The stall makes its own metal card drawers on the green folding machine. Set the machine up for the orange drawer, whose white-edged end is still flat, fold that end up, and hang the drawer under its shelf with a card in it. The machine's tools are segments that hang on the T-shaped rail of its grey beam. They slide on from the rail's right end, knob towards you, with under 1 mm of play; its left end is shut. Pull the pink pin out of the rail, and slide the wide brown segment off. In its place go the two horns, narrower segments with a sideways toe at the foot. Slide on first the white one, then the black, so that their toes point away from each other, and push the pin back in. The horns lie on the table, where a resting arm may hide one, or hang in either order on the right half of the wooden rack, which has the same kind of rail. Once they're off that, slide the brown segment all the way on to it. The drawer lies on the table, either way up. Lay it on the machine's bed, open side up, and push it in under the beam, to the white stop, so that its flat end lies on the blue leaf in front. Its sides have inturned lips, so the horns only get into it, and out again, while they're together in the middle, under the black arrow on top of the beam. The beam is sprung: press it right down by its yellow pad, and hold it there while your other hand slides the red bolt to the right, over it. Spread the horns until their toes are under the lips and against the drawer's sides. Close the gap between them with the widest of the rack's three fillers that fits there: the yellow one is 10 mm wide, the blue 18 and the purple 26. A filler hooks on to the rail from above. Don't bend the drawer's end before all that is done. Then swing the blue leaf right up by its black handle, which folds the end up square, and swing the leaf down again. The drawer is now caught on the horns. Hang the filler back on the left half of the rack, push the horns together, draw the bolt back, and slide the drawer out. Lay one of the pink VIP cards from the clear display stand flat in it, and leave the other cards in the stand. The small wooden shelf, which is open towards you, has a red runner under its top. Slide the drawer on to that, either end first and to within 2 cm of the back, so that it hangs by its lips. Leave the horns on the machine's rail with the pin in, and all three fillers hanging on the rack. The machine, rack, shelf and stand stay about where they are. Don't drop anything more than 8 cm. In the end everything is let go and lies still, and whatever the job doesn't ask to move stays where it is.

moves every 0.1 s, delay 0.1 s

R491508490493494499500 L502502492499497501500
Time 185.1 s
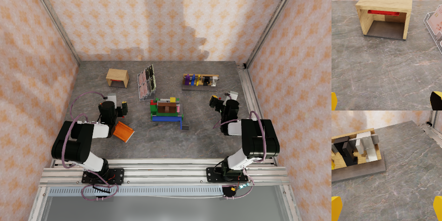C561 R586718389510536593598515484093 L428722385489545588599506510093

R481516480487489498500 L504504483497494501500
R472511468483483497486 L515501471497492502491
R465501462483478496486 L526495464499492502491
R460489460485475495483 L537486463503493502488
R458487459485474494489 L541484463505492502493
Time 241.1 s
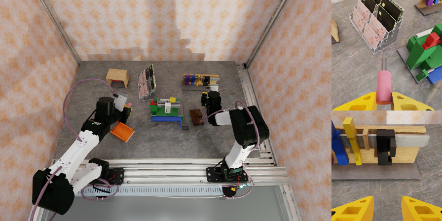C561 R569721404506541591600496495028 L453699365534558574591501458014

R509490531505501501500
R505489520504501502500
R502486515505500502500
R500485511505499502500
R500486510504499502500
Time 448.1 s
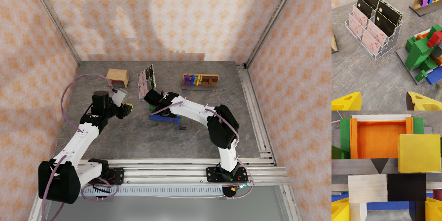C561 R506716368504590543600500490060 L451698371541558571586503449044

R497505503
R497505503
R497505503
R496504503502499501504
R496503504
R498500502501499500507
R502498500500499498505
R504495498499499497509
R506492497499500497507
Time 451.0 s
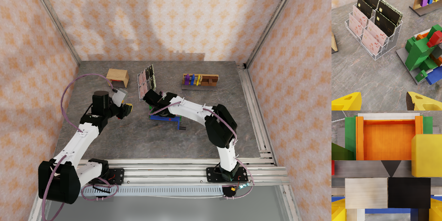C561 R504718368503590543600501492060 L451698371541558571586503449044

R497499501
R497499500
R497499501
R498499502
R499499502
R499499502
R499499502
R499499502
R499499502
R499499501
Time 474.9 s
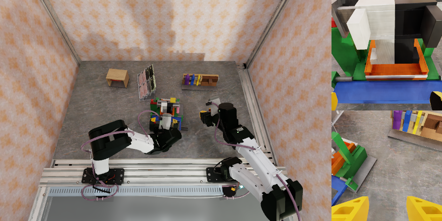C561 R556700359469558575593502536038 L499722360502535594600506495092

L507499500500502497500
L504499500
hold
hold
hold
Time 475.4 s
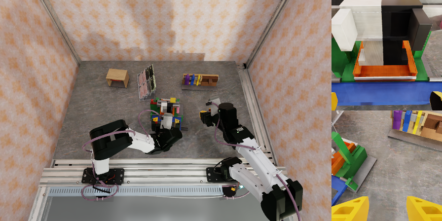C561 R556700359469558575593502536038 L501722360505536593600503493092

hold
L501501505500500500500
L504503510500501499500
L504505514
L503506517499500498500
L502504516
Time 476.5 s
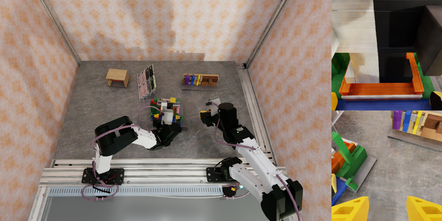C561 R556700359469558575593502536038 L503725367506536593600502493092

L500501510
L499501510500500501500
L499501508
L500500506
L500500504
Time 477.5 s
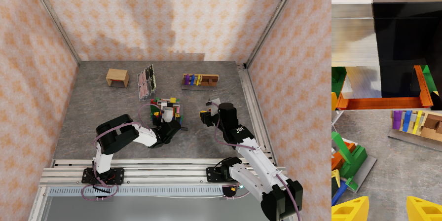C561 R556700359469558575593502536038 L502726370505536593600504493092

L501500503
L501500503
L501500503
L501500503
L501500503
L501500503
L501500503500500498495
L501500503500500498495
L501500502500500499494
L501499501500500499494
L500499500500500499494
L500499499500500500494
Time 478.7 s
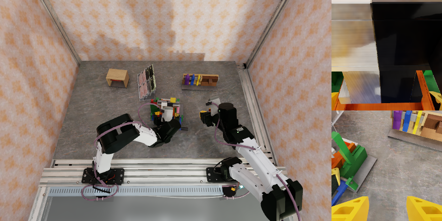C561 R556700359469558575593502536038 L502726371505537593600502493081

L500499498500500500494
L499500498500499500494
L499500498500499500495
L499500498500500500495
L499500498500500501507
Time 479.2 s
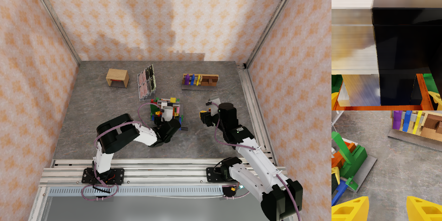C561 R556700359469558575593502536038 L502726371506537593600502493080

L499500498
L499500499
L498500499
L498500499
L498500499
L498500499
L498500499
L498500499
L498500499
hold
L498500499
hold
L494499494499497502500
L489499488499495504500
L488499482499496504500
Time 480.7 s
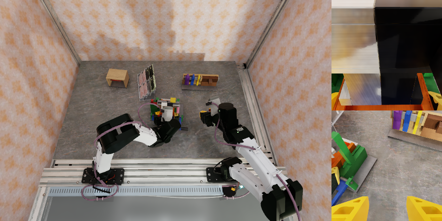C561 R556700359469558575593502536038 L502726370505537593600503494080

L487500479500496504500
L486500478500496502500
L486500478500496502500
L486500478500496502500
L485500478501496502500
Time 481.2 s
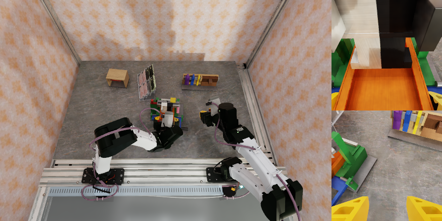C561 R556700359469558575593502536038 L502726362503537593600505494080

L485500477501496502500
L485499475501497502500
L492499480501498500500
L499499484500500497500
L502499492500501497500
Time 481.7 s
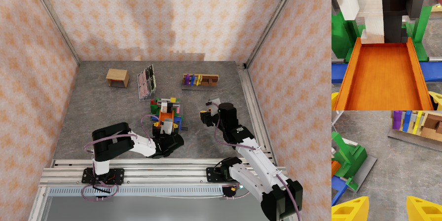C561 R556700359469558575593502536038 L501726353503537593600505495080

L500499495
L499498498
L498498498
L498498498
L498498498
L499498498
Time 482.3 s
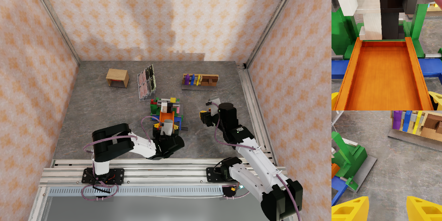C561 R556700359469558575593502536038 L501726352504537593600505494080

L501498499
L501498500
L502498500
hold
L502499500
L502499500
L496500492500499500500
L490501484499498502500
L485500473499498504500
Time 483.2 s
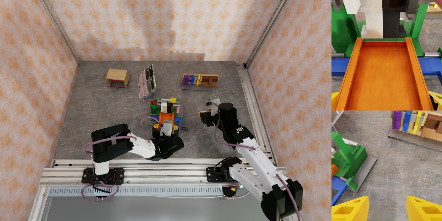C561 R556700359469558575593502536038 L501725350505537593600502493080

L480499467500497507500
L479493466501497507500
L478486468501496507500
L468482475501495506500
L461480480501493504500
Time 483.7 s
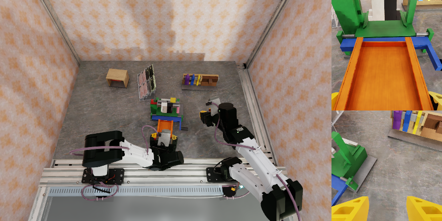C561 R556700359469558575593502536038 L497722335507540591600503491080

L452484486499493503500
L446490489498493504500
L443498499497494505500
L446503506495495506500
L452503518495497504500
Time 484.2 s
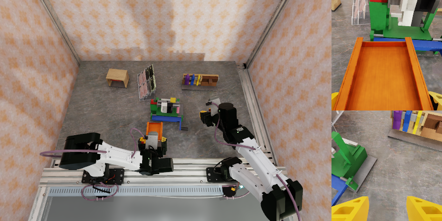C561 R556700359469558575593502536038 L482716331504543590600496497080

L457501527496498501500
L462500534497500501500
L472499535498503502500
L478498539500505503500
L481498542501507504500
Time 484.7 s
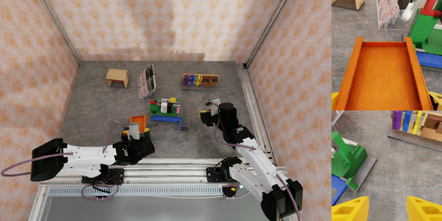C561 R556700359469558575593502536038 L462716343498546589599490507080

L482499549501507505500
L483498554502507504500
L483499563502506504500
L482501569502505504500
L484506571500505504500
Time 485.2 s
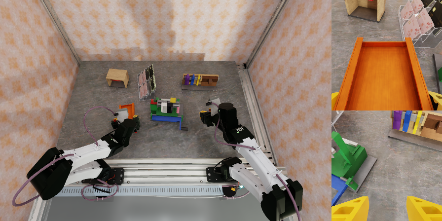C561 R556700359469558575593502536038 L445720363487549586599497516080

L489501575501504502500
L496493575505504500500
L497493570506503500500
L499499553506503500500
L500505540506503500500
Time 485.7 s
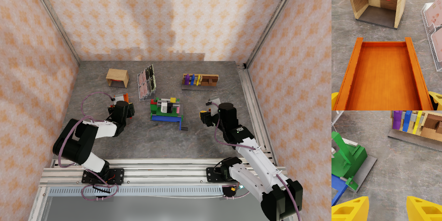C561 R556700359469558575593502536038 L437725385481552583598501521080

L499513520502502501500
L497518509498500502500
L498509507
L499505508
L499502509
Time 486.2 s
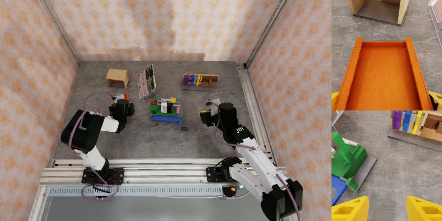C561 R556700359469558575593502536038 L437731386481555582598503521080

L499502509
L499502509
L499502509
L499500509
L499495509503501500500
L500493507503501500500
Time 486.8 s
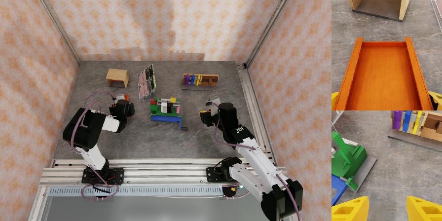C561 R556700359469558575593502536038 L436732388480555581598503522080

L501496504
L502499501
L502501500
L502501499
L502501499
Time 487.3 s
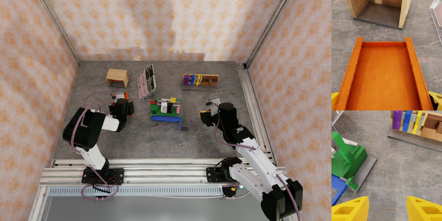C561 R556700359469558575593502536038 L436731389480553582598503521080

L502501499
hold
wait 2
L501503500501500499509
L501505501
L501509501
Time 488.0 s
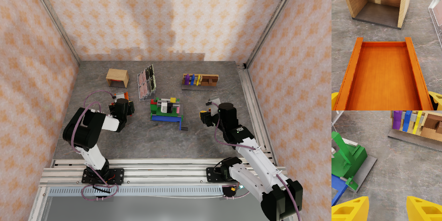C561 R556700359469558575593502536038 L436731389481553583598503521080

L501512500
L501512500
L501510499
L500508498
L500509497
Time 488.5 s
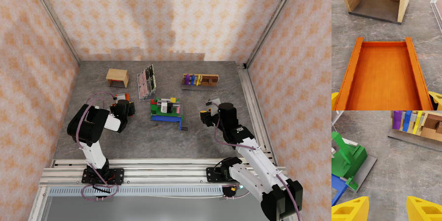C561 R556700359469558575593502536038 L436735390481553583598503521080

L499511495
L499513494499500500500
L498513492
L498513491497500501500
L498512490496500501500
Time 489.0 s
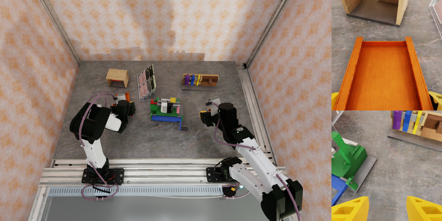C561 R556700359469558575593502536038 L437736391481550584598501521080

L497512490496500501500
L497512490496500501500
L497512489496500501500
L498512489496500501500
L498511491496500501500
L498509494496500501500
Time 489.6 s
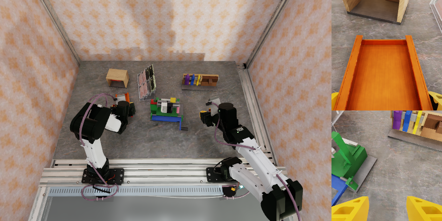C561 R556700359469558575593502536038 L436737390481551584598502521080

L498506496
L499505496
L499505496
L499505497
L499504497
L500504497
L500504498
L499502498
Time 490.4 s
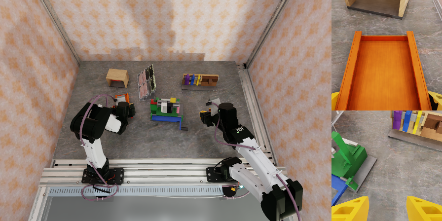C561 R556700359469558575593502536038 L436738389481553583598503521080

hold
hold
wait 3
L500501499500500500514
L500501499500500500513
L501498502501500499507
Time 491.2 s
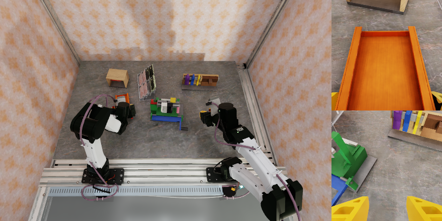C561 R556700359469558575593502536038 L436739388480554582598503521092

L500498502
L501498502
L501498502
L501498502
L501498502
L501498502
L500498502
L500498502
L501498502
L501498502
L501498502
L501498502
L501498502
L501498502
L501498502
L500498502
L499496498498500501500
L498495494494500502500
L498488492493500502500
L498482492493500502500
L502478494492502500500
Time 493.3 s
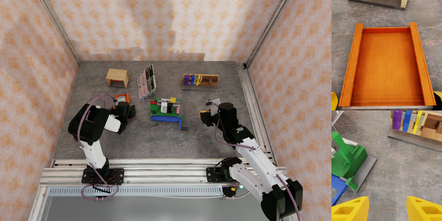C561 R556700359469558575593502536038 L436738386481559578598506520092

L505475497490503498500
L512476500486506495491
L515479501482507493491
L517485502478509492486
L517489501475509492491
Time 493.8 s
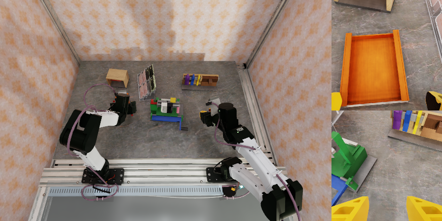C561 R556700359469558575593502536038 L441730389490571569599503511079

L518488500474510492486
L519489500472511492490
L519493498471511492485
L518492498471512492490
L517490499473512493487
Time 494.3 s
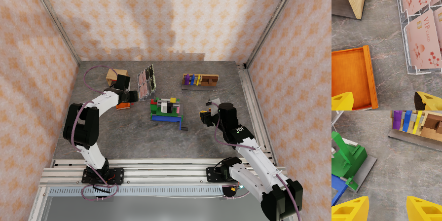C561 R556700359469558575593502536038 L449721397507587549600492501056

L516488502476511493492
L513490502480510495491
L510492501484508496495
L507493507491506497494
L506492515497505497500
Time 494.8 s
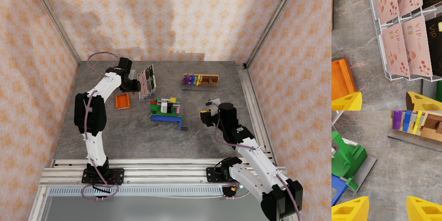C561 R556700359469558575593502536038 L456716404518593532598483493042

L503494512499504498500
L500497506499503499500
L497500499
L497500498
L497500499
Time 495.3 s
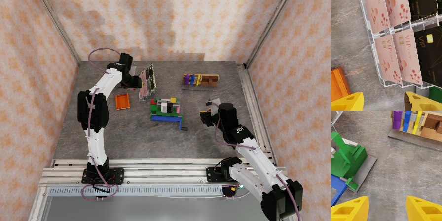C561 R556700359469558575593502536038 L457714408520593532598482491040

L498500500
hold
hold
hold
hold
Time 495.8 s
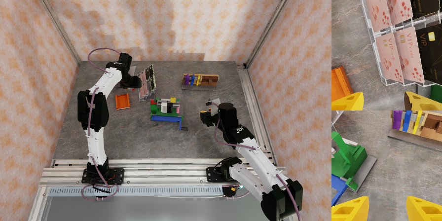C561 R556700359469558575593502536038 L457714407521593530598482490040

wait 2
L508503508503500499500
L516507516506500499500
L521513519506501499500
L523515521506500498500
L520509517506500498500
L516507513505499499500
